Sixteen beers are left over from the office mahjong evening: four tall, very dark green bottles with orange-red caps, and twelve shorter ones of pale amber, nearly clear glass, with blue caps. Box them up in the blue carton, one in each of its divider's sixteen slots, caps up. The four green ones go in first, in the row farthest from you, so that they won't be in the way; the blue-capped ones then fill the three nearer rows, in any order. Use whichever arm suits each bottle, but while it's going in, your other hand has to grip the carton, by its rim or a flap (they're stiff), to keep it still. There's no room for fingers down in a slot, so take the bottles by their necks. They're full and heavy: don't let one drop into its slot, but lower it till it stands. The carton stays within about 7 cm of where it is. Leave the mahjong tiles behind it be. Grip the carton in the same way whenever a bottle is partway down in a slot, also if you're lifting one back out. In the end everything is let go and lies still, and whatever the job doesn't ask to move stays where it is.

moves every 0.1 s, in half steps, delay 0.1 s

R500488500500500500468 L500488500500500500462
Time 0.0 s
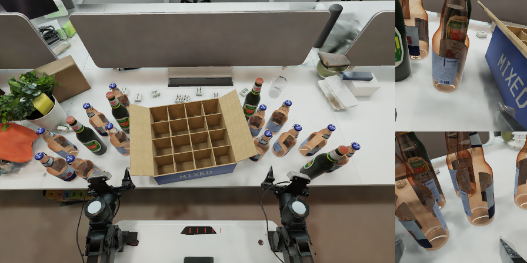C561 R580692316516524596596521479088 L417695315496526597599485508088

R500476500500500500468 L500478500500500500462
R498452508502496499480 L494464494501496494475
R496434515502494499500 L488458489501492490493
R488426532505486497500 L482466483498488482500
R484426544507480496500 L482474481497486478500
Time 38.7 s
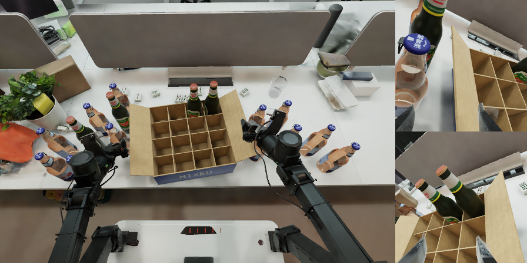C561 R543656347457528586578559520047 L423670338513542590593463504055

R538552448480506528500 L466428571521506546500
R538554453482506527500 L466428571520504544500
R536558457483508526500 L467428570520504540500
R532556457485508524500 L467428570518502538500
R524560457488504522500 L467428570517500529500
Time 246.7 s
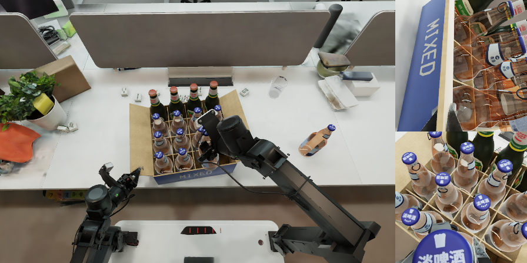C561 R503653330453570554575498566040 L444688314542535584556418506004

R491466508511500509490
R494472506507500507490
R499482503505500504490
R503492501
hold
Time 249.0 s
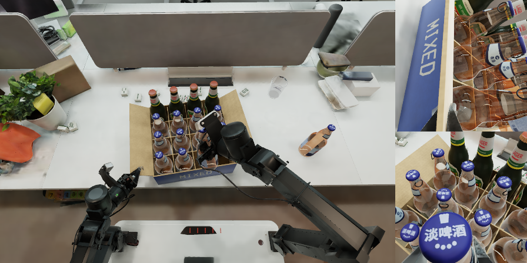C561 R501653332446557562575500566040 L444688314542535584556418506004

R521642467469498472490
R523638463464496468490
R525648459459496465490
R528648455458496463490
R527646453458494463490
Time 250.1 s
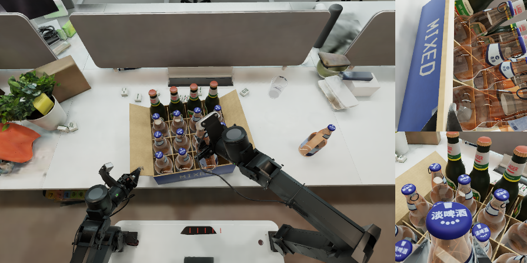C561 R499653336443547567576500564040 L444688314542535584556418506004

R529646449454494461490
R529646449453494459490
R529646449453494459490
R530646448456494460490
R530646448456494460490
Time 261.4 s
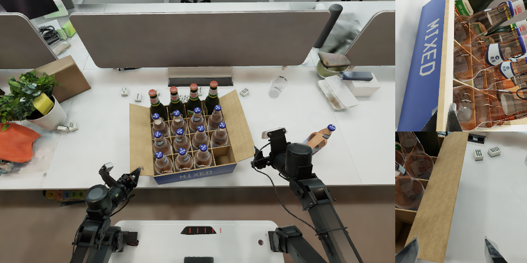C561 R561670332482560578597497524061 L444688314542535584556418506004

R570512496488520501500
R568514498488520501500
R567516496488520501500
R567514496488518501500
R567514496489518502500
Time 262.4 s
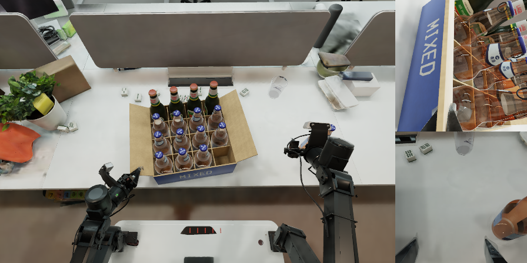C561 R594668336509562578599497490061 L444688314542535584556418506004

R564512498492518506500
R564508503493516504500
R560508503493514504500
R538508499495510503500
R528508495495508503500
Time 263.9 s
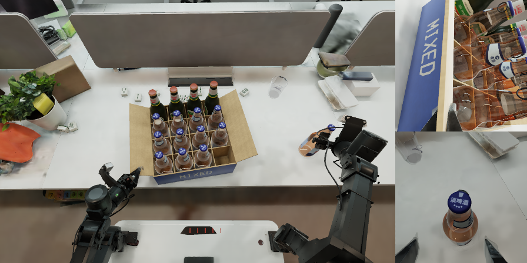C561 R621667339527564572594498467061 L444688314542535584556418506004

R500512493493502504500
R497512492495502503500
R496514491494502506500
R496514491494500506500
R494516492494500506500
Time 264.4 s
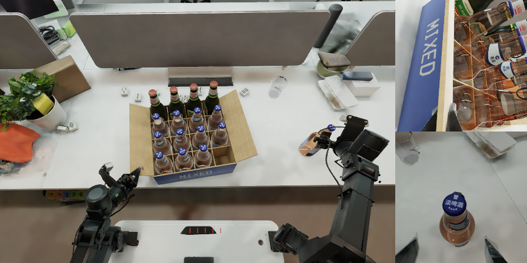C561 R623667339528564572594498466061 L444688314542535584556418506004

R494514494496500505500
R495510496
R498506497
R496504498
hold
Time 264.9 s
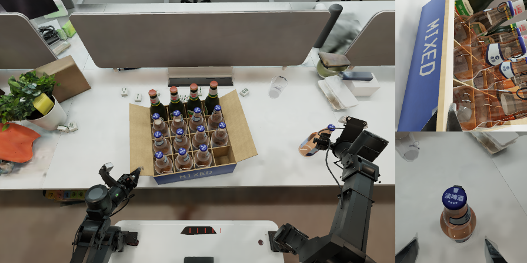C561 R622669338527565571594499466061 L444688314542535584556418506004

hold
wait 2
R501506509
R503514515
R512526528
R517532539
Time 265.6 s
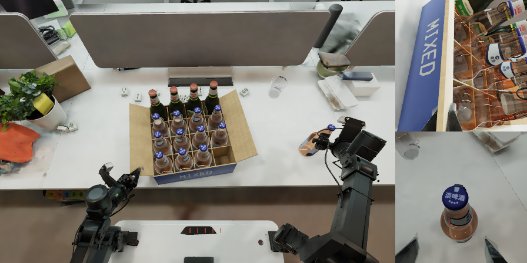C561 R622672340526566571594500466061 L444688314542535584556418506004

R521536546
R522536548
R521532546
R522530543
R517518532502502496496
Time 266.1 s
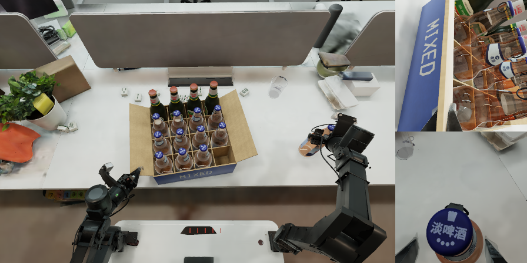C561 R625681349525567570594500466061 L444688314542535584556418506004

R514506524
R510496515502502496460
R508496509502502496460
R505496504501502497460
R505494504502500496460
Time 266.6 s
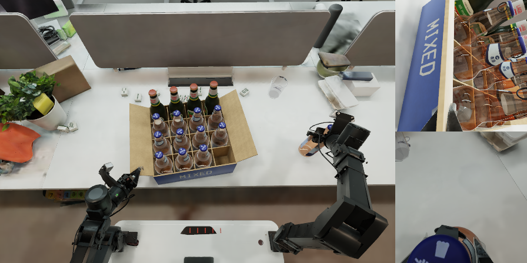C561 R627683352526567570594500465042 L444688314542535584556418506004

R505494504502500496460
R505494504502500496460
R507458510512500492490
R510420515521500488490
R498398511517498489490
R487376509515496490490
R459354511519488489490
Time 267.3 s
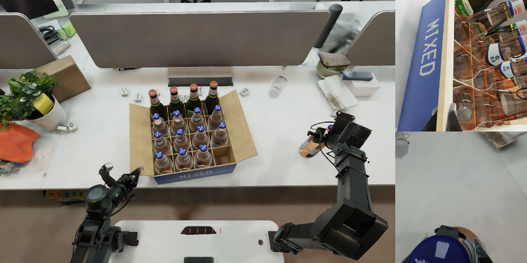C561 R626679350526569567594499465042 L444688314542535584556418506004

R439350510521482491490
R420362503517480493490
R412374499515478497490
R413384496514480496490
R416386494517480496490
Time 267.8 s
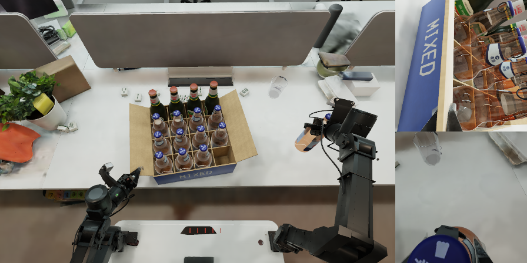C561 R608659349516569570598499478042 L444688314542535584556418506004

R429394495518484495490
R440404497517486496490
R445412496517488496490
R445416496518488498490
R442416496518486498490
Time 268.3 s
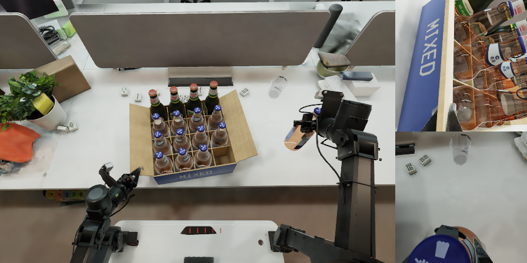C561 R593648346508570571599499489042 L444688314542535584556418506004

R442414496518486498490
R441414494519486499490
R441420494519486499490
R438426494517484501490
R436428495517484501490
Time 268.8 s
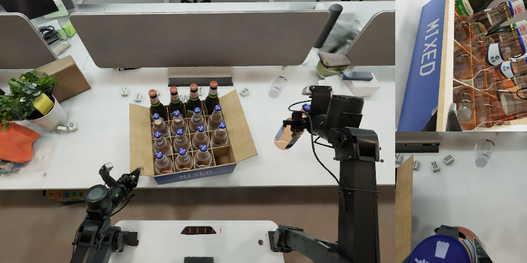C561 R579639343499570571600499502042 L444688314542535584556418506004

R435430496517482501490
R435436496517482501490
R433442494518482502490
R432446495517482503490
R430450496517482503490
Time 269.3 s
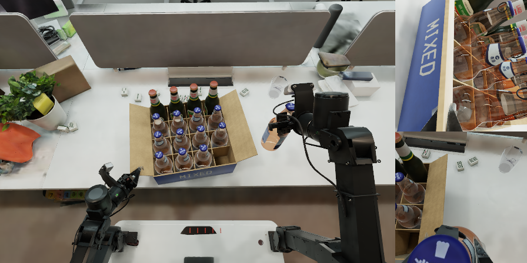C561 R561633339488571569598499519042 L444688314542535584556418506004

R428454497518482505490
R430462499518482505490
R430468499518482505490
R431474501518482505490
R430480504517482508490
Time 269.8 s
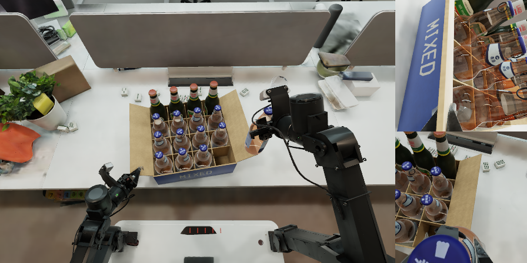C561 R546634336478572566594499533042 L444688314542535584556418506004

R432484507518484509490
R433488508521484510490
R438492508521486510490
R443488509521488510490
R462474511521494513490
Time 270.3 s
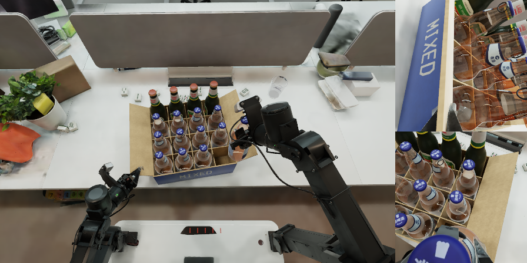C561 R531643333469573561588499547042 L444688314542535584556418506004

R470472513521496513490
R473474513521496513490
R476476514519496511490
R475474512519496511490
R480464513521498513490
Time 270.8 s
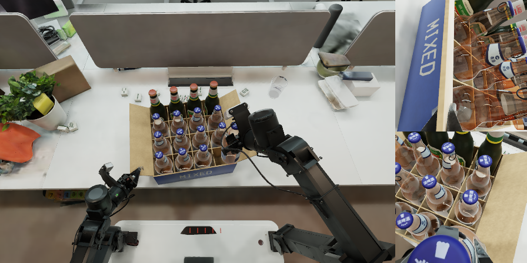C561 R526650333466573559586499551042 L444688314542535584556418506004

R486460514521500513490
R490460517521500513490
R488462515519500514490
R488464515519500514490
R487464513519500514490
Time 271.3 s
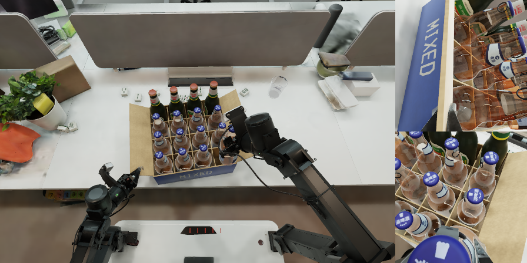C561 R525653332465573559585499552042 L444688314542535584556418506004

R487460513518500512490
R490458514517500510490
R493456514517500510490
R493456514517500510490
R493456514517500510490
R493456514517500510490
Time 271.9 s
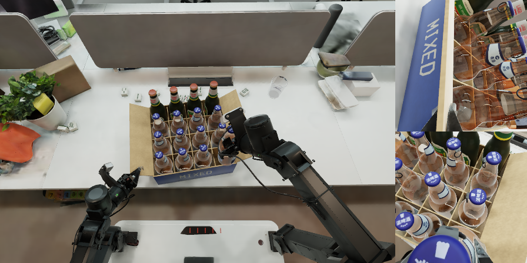C561 R524654332464572560585499552042 L444688314542535584556418506004

R493460512516500509490
R494468509513500508490
R497480507508500504490
R498488504
R498494501
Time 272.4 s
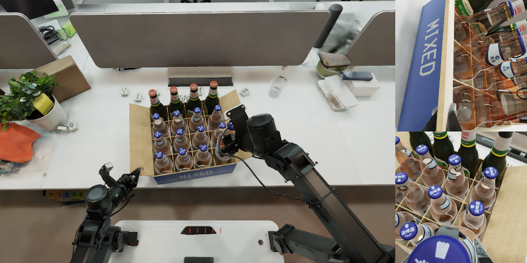C561 R523649334461566564585499552042 L444688314542535584556418506004

hold
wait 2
R501508497497500499490
R500516493
R500524493
R501530494496498498490
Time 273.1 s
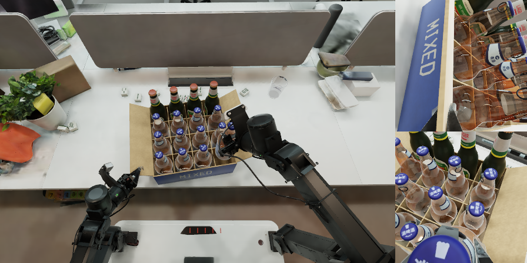C561 R523650334461566564585499552042 L444688314542535584556418506004

R499538498
R497544499
R496560498
R496570498
R497574499
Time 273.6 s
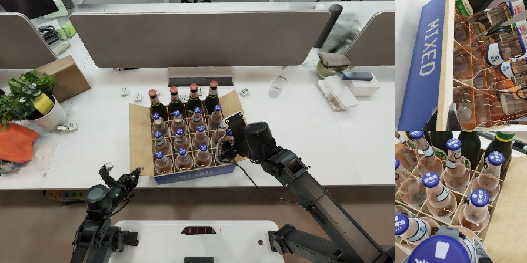C561 R523662333462567563585499553042 L444688314542535584556418506004

R496568501
R496544501
R497534499
R497532499
R497532499
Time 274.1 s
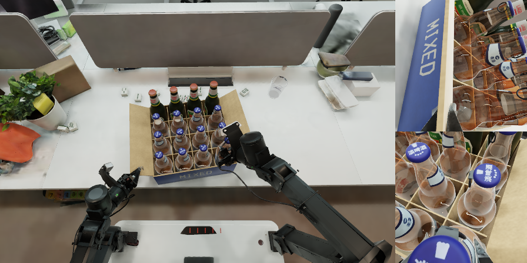C561 R523673333462567563585499553042 L444688314542535584556418506004

R499530498
R498524497
R496518498
R497516499
R499518498
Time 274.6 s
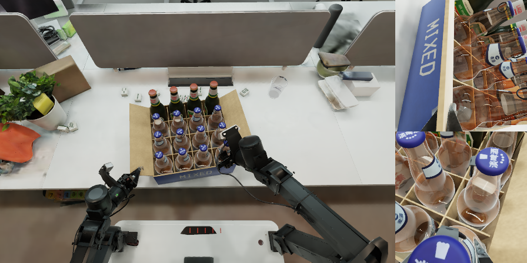C561 R523678333461567564585499553042 L444688314542535584556418506004

R499522498
R498524497
R498518497
R499512498
R499508498
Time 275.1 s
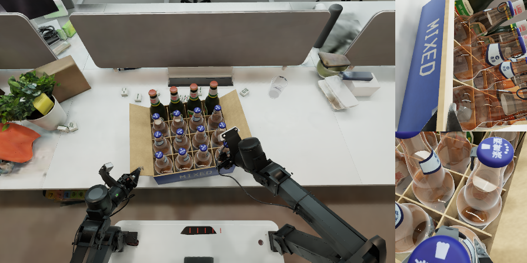C561 R523680333461567564585499553042 L444688314542535584556418506004

R499508498
R499510498
R498510497
R498508497
R501506497
hold
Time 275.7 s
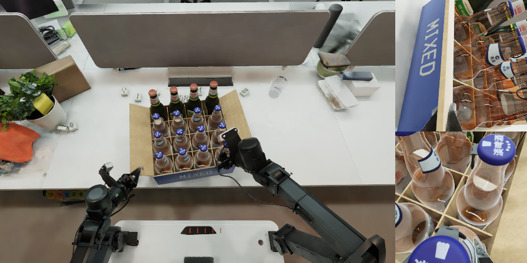C561 R523681333461567564585499553042 L444688314542535584556418506004

hold
hold
hold
R502512499497500499490
R502526496496500498490
R501522497496500498514
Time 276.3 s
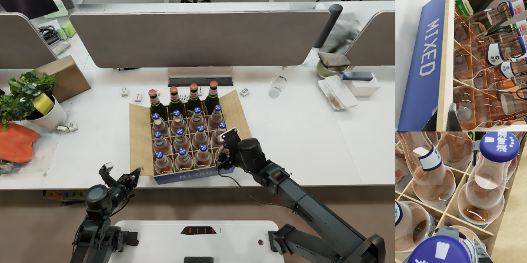C561 R523682333461567563585500553042 L444688314542535584556418506004

R502514496496500498513
R504516495495500496511
R513542479484500491500
R517556474479500487500
R517556474479500487500
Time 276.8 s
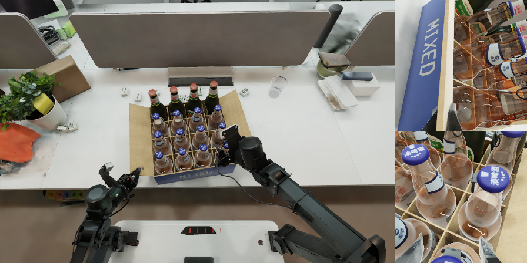C561 R521677336458560568585500553053 L444688314542535584556418506004

R518538473482502488507 L500500500500500500540
R518514473487502492507 L500500500500500500540
R526482463494502494500 L503500486499504498540
R532460454 L507500474495510496527
R527474465495502496500 L509504477493508497514
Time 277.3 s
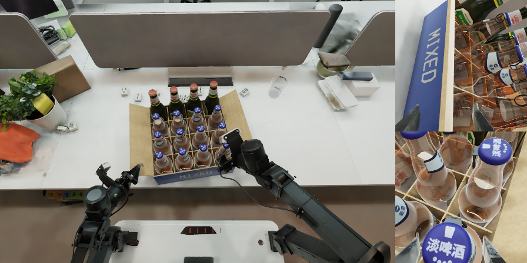C561 R524677330460565565585499553059 L442686314538533587557418506050

R525486466492502496500 L505500465494510499505
R525490466492500496500 L499496455494508499500
R524484467493500497500 L497496456493508500500
R516492477493500497500 L504504459492512498500
R510504483492500496500 L505504465492512498500
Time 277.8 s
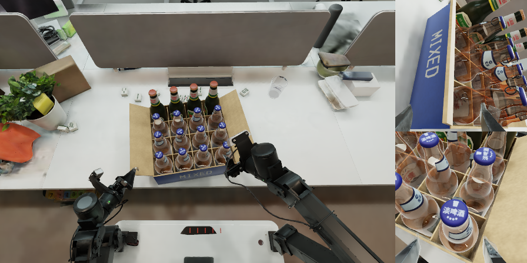C561 R528669324459564565585500553059 L438683308536533587556418507059

R510506486494500494500 L509502467494512499500
R508504487495500496500 L512502471496512498500
R508504490 L511502473496512498500
R508508490495502496500 L514502478495512496500
R506508491495502496500 L515502480498512497500
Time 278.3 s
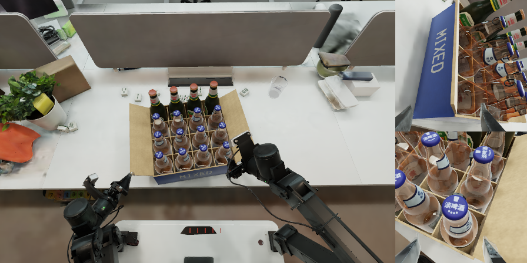C561 R529668323460565564585500553059 L436682304536534587557418508059

R508510494495502496500 L514502478497510495500
R507510496495502496500 L513502479497510495500
R506510494495502496500 L518500483497512495500
R505508497 L518504488497512495500
R503506498 L518502491497510495500
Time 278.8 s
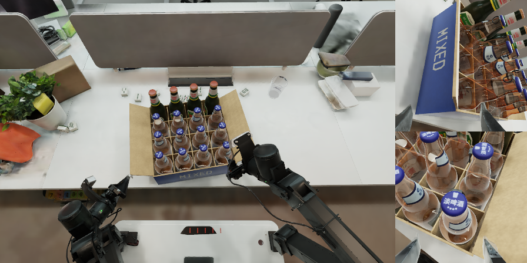C561 R530669322461566564585499553059 L435681301537535586558419508059

L518502491498510494500
L517502493498508494500
L517502493498508494500
L511502495498506497500
L505504497
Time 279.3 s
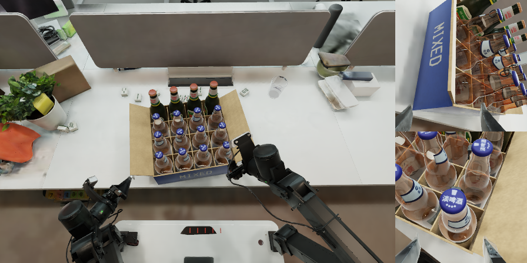C561 R530669322461567563585499553059 L437681300540535585557418507059

L505502497
hold
hold
hold
hold
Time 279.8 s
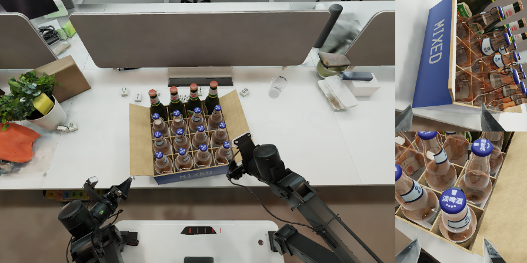C561 R530669322461567563585499553059 L437682300541535584556418507059

hold
hold
hold
hold
hold
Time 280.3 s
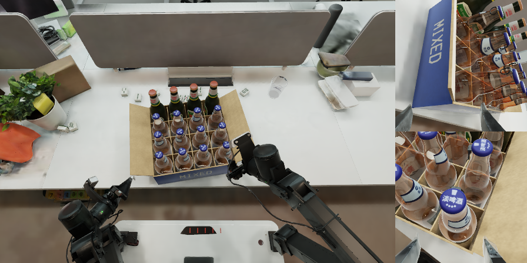C561 R530669322461567563585499553059 L437682300541535584556418507059

hold
hold
hold
hold
hold
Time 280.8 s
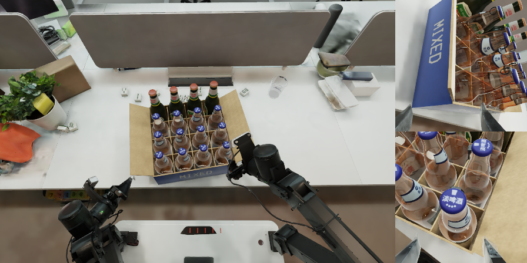C561 R530669322461567563585499553059 L437682300541535584556418507059

done
